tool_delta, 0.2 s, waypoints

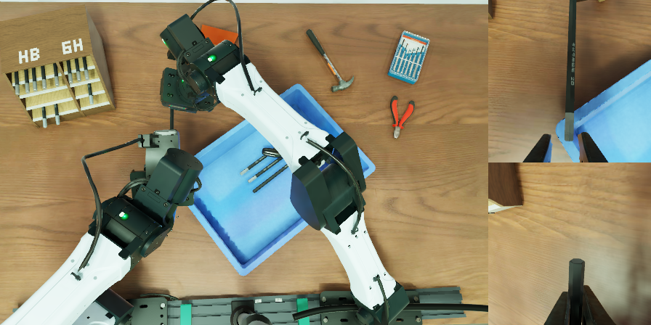R -118 763 384, -49 87 10, 87 49 4, 7. L -115 733 230, -5 77 64, 100 2 5, 18. Camera 885, 3 95 32, 100 -3 0

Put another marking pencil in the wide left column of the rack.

R500500500500500500493 L494499510499498500499
